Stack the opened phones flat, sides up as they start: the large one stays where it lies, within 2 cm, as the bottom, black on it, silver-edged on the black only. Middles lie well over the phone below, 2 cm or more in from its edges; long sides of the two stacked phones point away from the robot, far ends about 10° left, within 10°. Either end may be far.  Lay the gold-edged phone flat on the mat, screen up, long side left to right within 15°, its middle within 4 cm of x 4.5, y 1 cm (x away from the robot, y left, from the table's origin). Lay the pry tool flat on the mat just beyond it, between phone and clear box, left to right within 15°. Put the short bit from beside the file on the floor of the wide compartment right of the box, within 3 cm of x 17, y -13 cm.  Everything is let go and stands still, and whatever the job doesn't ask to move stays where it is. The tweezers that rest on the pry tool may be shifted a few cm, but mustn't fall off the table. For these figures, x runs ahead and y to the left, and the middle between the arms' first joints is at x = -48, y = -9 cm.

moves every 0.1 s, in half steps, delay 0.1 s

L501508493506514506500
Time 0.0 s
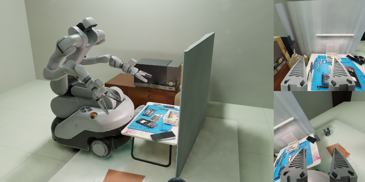C520 R465665616570565471439534429119e348627690 L527652737587538470467502406119e374618796

L504516484514528511500
L507514476515536513493
L507510473515538513493
L509510475517538511492
L510510476517536511500
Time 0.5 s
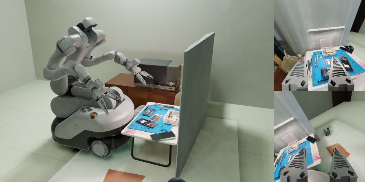C520 R465665616570565471439534429119e348627690 L527656734575550457447507416111e386622805

L510514479517536511494
L510514479517536511500
L510516482518536513494
L510516485518536513500
L511516486517536511494
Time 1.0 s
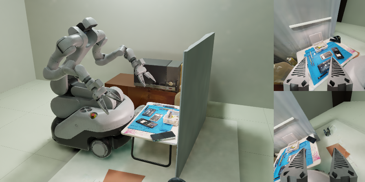C520 R465665616570565471439534429119e348627690 L528661728552564444422509438102e415620820

L507520484517536511500
L509518483518536510494e617424525
L509518483518536510500e619418515
L511520486523534506495
L513520485525532503500
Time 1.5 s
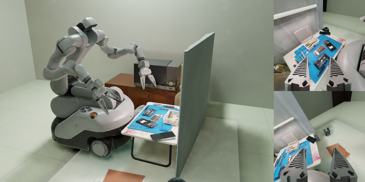C520 R465665616570565471439534429119e348627690 L527669722522579443405505470091e447603826

L516518482528528497500
L521514482530526493500
L524512482531526492500
L530508479531526492500
L533504473528524492494
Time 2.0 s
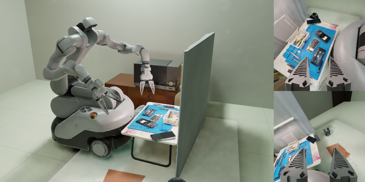C520 R465665616570565471439534429119e348627690 L523680717507591459400505496089e471592819

L531504466527524490494
L523510461526526492495
L519514459527526493500
L516514462525524495500e574460402
L514510463520520494500e561456411
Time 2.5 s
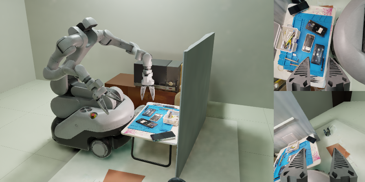C520 R465665616570565471439534429119e348627690 L522691712501599488403504524081e493588797

L526498466513516493500
L517496477507508496500
L509502483507508499500
L503510489510508499500e522472453
L502510487509510497500e520466452
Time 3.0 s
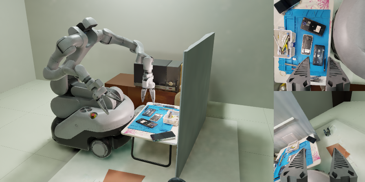C520 R465665616570565471439534429119e348627690 L523695708502600499406502534081e502583782

L514496483506508494500
L510498487506506497500
L501504490506504500500
L501506490506506500500
L501506490506506500500e510472462
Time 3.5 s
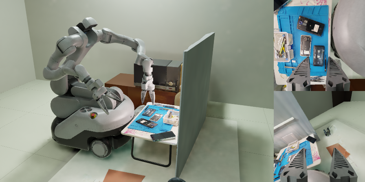C520 R465665616570565471439534429119e348627690 L523697706503600505408500539081e505578773

L503504492e510468470
L514490489
L509494494
hold
hold
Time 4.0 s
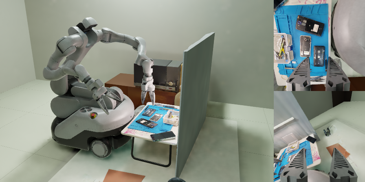C520 R465665616570565471439534429119e348627690 L523697705503600507409500541081e506574768

hold
L497508497500502500500e501498493
L493526496501506501500e503492480
L492542494501506501500e503484466
L500550492e505478456
L511546492e503474455
L521534493497500494500e502476462
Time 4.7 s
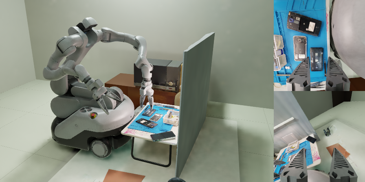C520 R465665616570565471439534429119e348627690 L520708705501600509410497544081e507572762

L523516492497500494500e502482476
L514502492e500490489
L506498494
hold
hold
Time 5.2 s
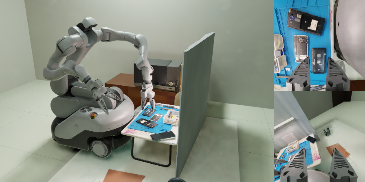C520 R465665616570565471439534429119e348627690 L523711704504600508410500544081e507569757

hold
L500514500
L500526500
L497532503
L499528501
L499522501
L500516500
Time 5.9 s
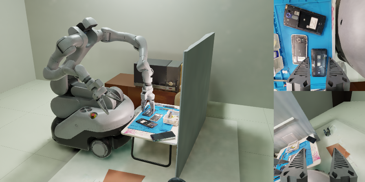C520 R465665616570565471439534429119e348627690 L523716705503600508410500543081e507572756

L500510500
L501506501
L501504501500500500493
L501502501500500500493
L501502501500500500485
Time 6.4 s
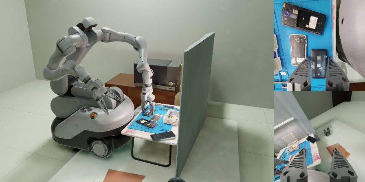C520 R465665616570565471439534429119e348627690 L523718705503600508410500543075e507573756

L500502500500500500485
L499502501500500500488
L499502501500500500493
L499502501500500500493
L499494501500500500493
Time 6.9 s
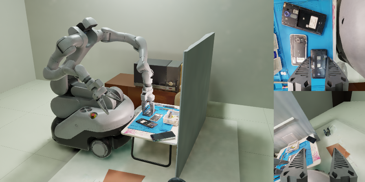C520 R465665616570565471439534429119e348627690 L523718704503600507410500543070e507573756

L499488501
L501474501
L503462503
L501472501
L503488503
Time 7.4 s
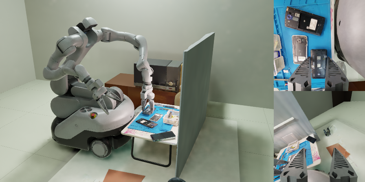C520 R465665616570565471439534429119e348627690 L523714704504600507410500544070e507571757

L500496503
L500496503
L500498503
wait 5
L494496483500516500490
L489494466500532500490
L488492448499542499490
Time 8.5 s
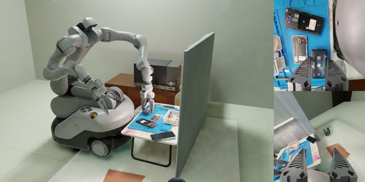C520 R465665616570565471439534429119e348627690 L522712704504600508413499549070e507569756

L486492446499542499490
L485492448497542500490
L486492449497542500490
L488494450499542499490
L488494450500542500490
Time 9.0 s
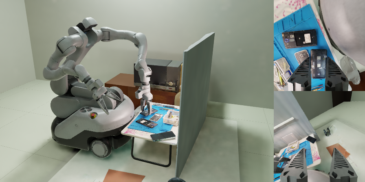C520 R465665616570565471439534429119e348627690 L518711692506600505435500576070e506565747

L485496450500542500490
L485498450500542500490
L483500452500542500490
L485500453500542500490
L483500455500542500490
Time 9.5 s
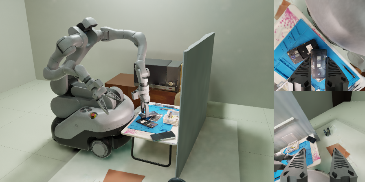C520 R465665616570565471439534429119e348627690 L515710681508600503464500593070e504563738

L483502455500542500490
L483504455500542500490
L482504456500542500490
L482504459500542500490
L482506459500542500490
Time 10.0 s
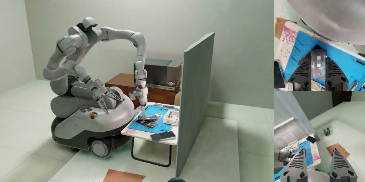C520 R465665616570565471439534429119e348627690 L512710670509600500498500600070e500563730

L485514467500530500490
L486524477500520503490
L490524490501510501490
L492520497
L494514500
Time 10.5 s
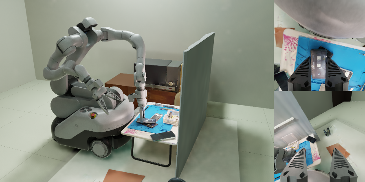C520 R465665616570565471439534429119e348627690 L510713665508600499516500599070e497566725

L499510501
L497506500499502501514
L494506500499502501514
L496504501500502500511
L496504501
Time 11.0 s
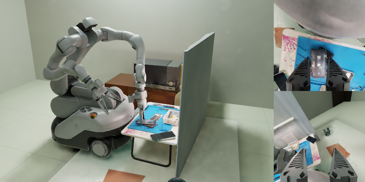C520 R465665616570565471439534429119e348627690 L510715665508600499516500599081e497567724

hold
hold
hold
L500494500
L500488500
L503476500
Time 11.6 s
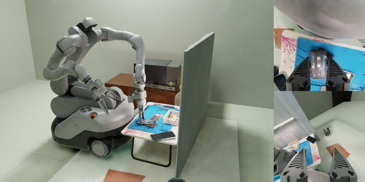C520 R465665616570565471439534429119e348627690 L509715665508600499517500598082e497567724

L504468499
L504458499500498500496
L506450500500498500496
L506466500
L506484500
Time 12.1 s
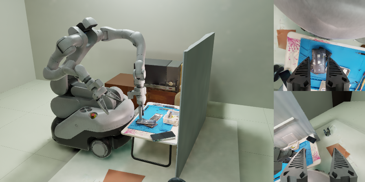C520 R465665616570565471439534429119e348627690 L509707665508600499518500598078e498561726

L503494500
L503496500
L503496500
L503496500
L503496500
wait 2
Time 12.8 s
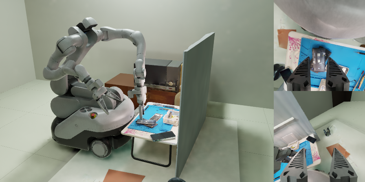C520 R465665616570565471439534429119e348627690 L509706665508600499517500599078e499560727

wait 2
L513502510500484500500
L525504520500470500500
L531506529500462500500
L528506528500460500500
L529508527500460500500
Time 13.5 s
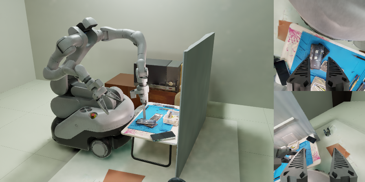C520 R465665616570565471439534429119e348627690 L514706668508600500496500600078e500561730

L529508527500462500500
L531508529500462500500
L531506529500462500500
L531508529500460500500
L529508527500460500500
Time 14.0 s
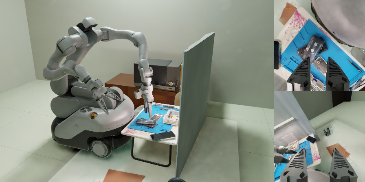C520 R465665616570565471439534429119e348627690 L522706674508600502463501593078e502563734

L528508526500460500500
L527508521500462500500
L525508520500462500500
L524508519500460500500
L528512523501466499500
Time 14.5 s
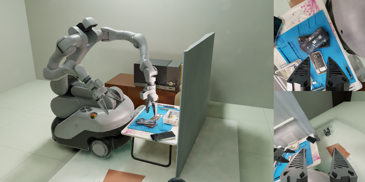C520 R465665616570565471439534429119e348627690 L529707679506600505433500575078e503566737

L529514527501474499500
L525512523500480500500
L523510517500484500500
L513508510500490500500
L508508509500490500500
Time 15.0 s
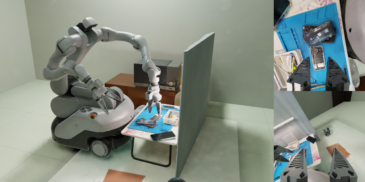C520 R465665616570565471439534429119e348627690 L535709684505600507420500560078e503568738

L508508509500488500500
L511508509500488500500
L510508507500490500500
L508508506499490499500
L507508507499490499500
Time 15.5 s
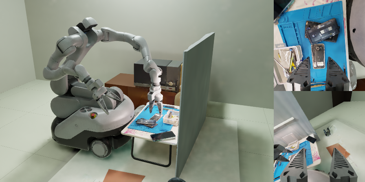C520 R465665616570565471439534429119e348627690 L538710686504600507415500552078e503570738

L507508507500490500500
L504506504500494500500
L501506501
L497504500
hold
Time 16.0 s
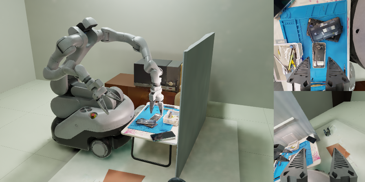C520 R465665616570565471439534429119e348627690 L539711687504600507412500548078e503571738

hold
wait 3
L500514500
L501526501
L499530499
L500528497
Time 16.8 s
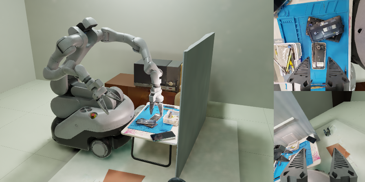C520 R465665616570565471439534429119e348627690 L539713687504600507412500547078e503573738

L501522499
L501516499
L501508499
L503506500
L504502499501502499494
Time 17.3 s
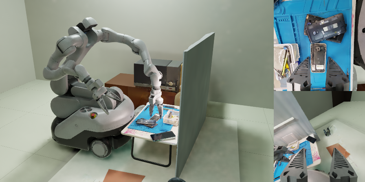C520 R465665616570565471439534429119e348627690 L538718687504600507412500547078e502576736

L504502499501502499494
L503502500500502500488
L503502500500502500488
L501500501500502500488
L501500501500502500488
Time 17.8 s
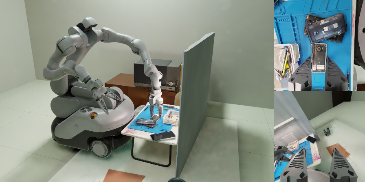C520 R465665616570565471439534429119e348627690 L539718687504600507412500547066e502576736

L501500501501502499494
L501500501501500499494
L501494501500500500494
L501486501500500500504
L503464500
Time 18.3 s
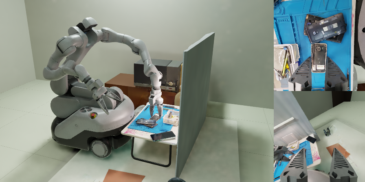C520 R465665616570565471439534429119e348627690 L538717687504600507412500548066e502576736

L503446500
L506460500
L506482500
L500494500
L499496501
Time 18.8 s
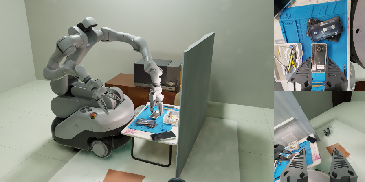C520 R465665616570565471439534429119e348627690 L539711687504600507412500548066e503571738

hold
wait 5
L492498489500516500500
L482494479500532500500
L476492470499540499500
L478492469499540499500
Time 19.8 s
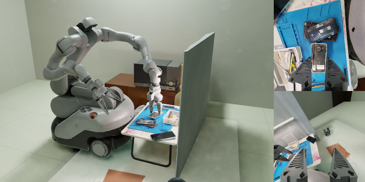C520 R465665616570565471439534429119e348627690 L536710685505600507419500558066e503569738

L478494472500540500500
L476494470500540500500
L476494470500540500500
L476494470500540500500
L475496472500542500500
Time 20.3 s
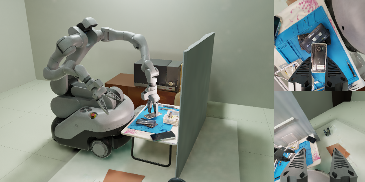C520 R465665616570565471439534429119e348627690 L531708679507600505442500581066e503566735

L475496472500542500500
L475498472500540500500
L475498472500540500500
L473500473500540500500
L476502473500540500500
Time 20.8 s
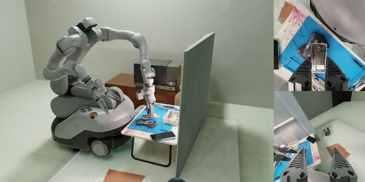C520 R465665616570565471439534429119e348627690 L524708672508600502473500596066e501564732

L478502472500540500500
L476502470500540500500
L478504472499540501500
L478504474499540501500
L482514481500530500500
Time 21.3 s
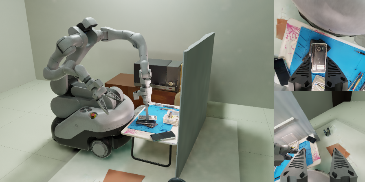C520 R465665616570565471439534429119e348627690 L519708667508600500502500600066e499564728

L486522486500518500500
L490522493500510500500
L493518499
L496512501
L496510501
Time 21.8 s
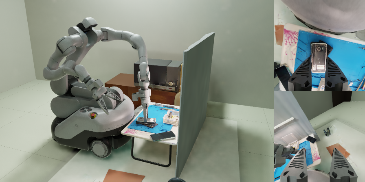C520 R465665616570565471439534429119e348627690 L517711664508600499516500599066e497566724

L497508500500502500514
L497506500500502500512
L497504500500502500509
L497504500
L497504500
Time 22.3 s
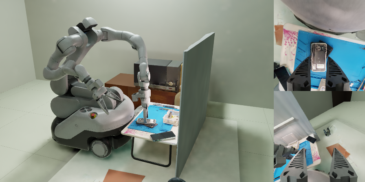C520 R465665616570565471439534429119e348627690 L517712664508600499517500599076e497567724

L499504501
L499496501
L500488500
L500478500
L503470500
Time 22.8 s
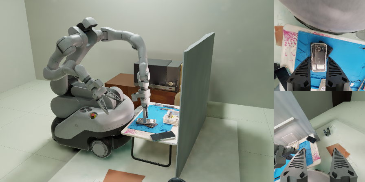C520 R465665616570565471439534429119e348627690 L516712664508600499518500598076e497567724

L503458500500498500494
L506448500500498500494
L506464500499498499488
L506484500499498499488
L503496500500498500488
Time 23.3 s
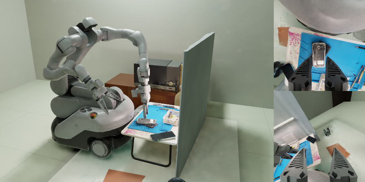C520 R465665616570565471439534429119e348627690 L516703664508600498518500598066e499560727

L503498500500498500488
L500498500500498500488
L497498500500500500488
L501498499500498500488
L503498500500498500493
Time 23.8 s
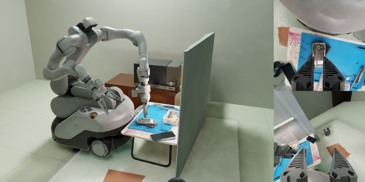C520 R465665616570565471439534429119e348627690 L516703664508600498518500598037e499560727

hold
hold
hold
L514504509e503502506
L552512533497504497500e510502518
L597524573496508499500e518504538
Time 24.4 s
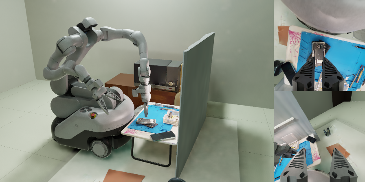C520 R465665616570565471439534429119e348627690 L519704665509600498517501599032e499560728

L626528620496508499500e525504557
L629528665499508501500e528506568
L605522700503506509500e525506577
L572514718506502514500e522506577
L539508714507498516500e516506571
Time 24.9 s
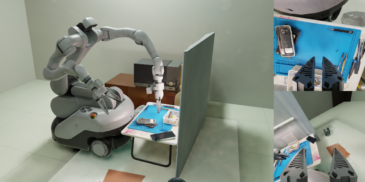C520 R465665616570565471439534429119e348627690 L544710697507600496524502597032e504561741

L514500677506496514500e511502559
L501494612503498511500e505502537
L497494548e501500516
L498498513
hold
